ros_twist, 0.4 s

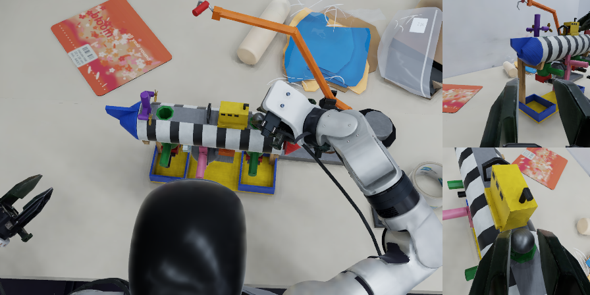R 332 -78 241, 49 71 -51, 87 -44 22, 20. L 224 275 190, 69 -69 21, -70 -71 0, 28. Camera -101 -28 893, 50 1 -87, 3 -100 0

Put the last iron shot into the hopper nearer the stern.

right_twist: {linear: {x: 0.000, y: 0.001, z: -0.001}, angular: {x: 0.00, y: 0.00, z: 0.00}}
right_gripper: {position: 0.015}
left_twist: {linear: {x: 0.000, y: 0.000, z: 0.000}, angular: {x: 0.00, y: 0.00, z: 0.00}}
left_gripper: {position: 0.028}
